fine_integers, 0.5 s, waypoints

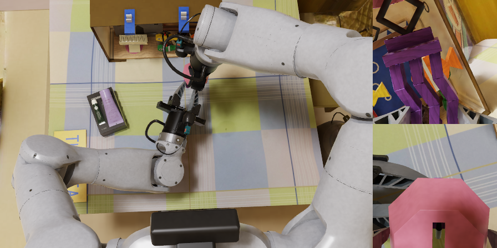R 424 -33 210, 5 15 -99, 95 -31 0, 65. L 422 -12 117, 95 -31 -4, -29 -85 -44, 30. Camera 91 11 1116, 22 -1 -98, -5 -100 0
42431,-3292,21049,-24653,-17843,-2016,6483,42158,-1232,11685,-20451,8201,-21019,3001

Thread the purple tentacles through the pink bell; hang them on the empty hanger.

42484,-3149,20149,-24722,-17741,-2025,5476,42171,-1229,11692,-20458,8205,-21024,0
